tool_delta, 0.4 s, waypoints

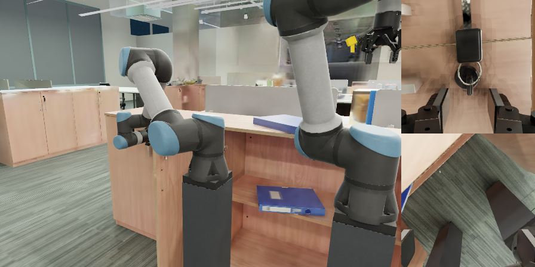R 620 -39 943, -3 100 0, 28 1 -96, 85. L -271 352 1569, 53 0 85, 7 -100 -4, 34. Camera 678, 0 22 97, 100 0 0

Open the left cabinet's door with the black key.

R500500500 L500494480501501497501
